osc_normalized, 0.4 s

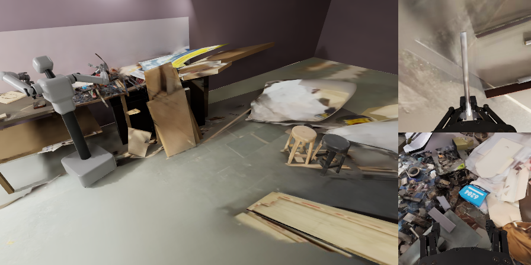R 359 -543 144, 72 40 -57, 48 -88 -1, 72. L 497 110 46, -1 1 -100, -86 52 1, 7. Camera -2399 723 1097, 49 -66 -57, -80 -60 0

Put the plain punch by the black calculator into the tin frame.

[0.000, 0.000, 0.000, 0.000, 0.000, 0.000, -1.00, -0.141, -0.038, 0.000, -0.007, 0.003, -0.441, 1.00]
